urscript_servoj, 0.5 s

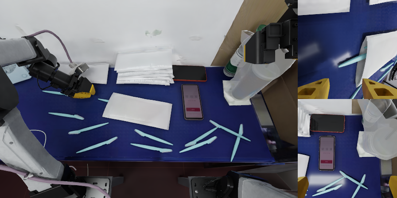R joints -12 78 98 -83 -6 -11, 283 -271 300, 47 1 -88, 2 -100 0, 94. L joints 20 124 86 -76 38 34, 330 239 42, -9 -69 -72, -8 -72 69, 36. Camera 52 -1 541, 45 1 -89, 0 -100 -1
servoj([-0.2023, 1.3584, 1.7083, -1.4444, -0.0976, -0.1896]) # right
rq_move(0) # right
servoj([0.3442, 2.1558, 1.4950, -1.3254, 0.6686, 0.6016]) # left
rq_move(158) # left

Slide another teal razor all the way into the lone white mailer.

servoj([0.3355, 2.1397, 1.4760, -1.2959, 0.6763, 0.5930]) # left
rq_move(157) # left
